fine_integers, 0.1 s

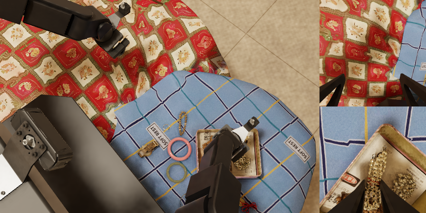R 507 -129 43, 34 -1 -94, 0 -100 1, 24. L 387 327 208, 19 2 -98, 12 -99 1, 89. Camera 137 -203 1285, 21 25 -95, 77 -64 0
50670,-12887,4346,30864,51,5484,2391,38745,32705,20804,-31174,-1814,-3077,8865

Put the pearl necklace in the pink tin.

51247,-13503,3616,30740,-89,5493,0,38745,32696,20805,-31177,-1813,-3074,8989
